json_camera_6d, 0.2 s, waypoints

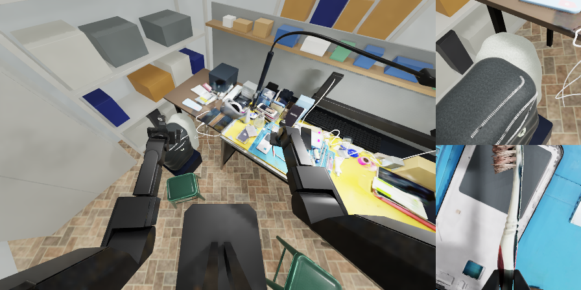R 329 -9 718, 3 26 96, 97 21 -9, 9. L -260 -75 634, -12 -47 87, 98 6 17, 99. Base. Camera 675, 0 -50 -87
{"right": {"position": [0.329, -0.009, 0.718], "rotation": [0.222, -0.943, 0.250, 0.975, 0.206, -0.088], "gripper": 0.009}, "left": {"position": [-0.260, -0.075, 0.634], "rotation": [0.134, -0.881, -0.454, 0.983, 0.061, 0.171], "gripper": 0.099}, "base": [0.000, 0.000, 0.000]}

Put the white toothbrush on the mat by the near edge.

{"right": {"position": [0.337, 0.007, 0.708], "rotation": [0.090, -0.961, 0.260, 0.996, 0.090, -0.014], "gripper": 0.003}, "left": {"position": [-0.260, -0.075, 0.634], "rotation": [0.133, -0.881, -0.454, 0.983, 0.061, 0.171], "gripper": 0.099}, "base": [0.000, 0.000, 0.000]}
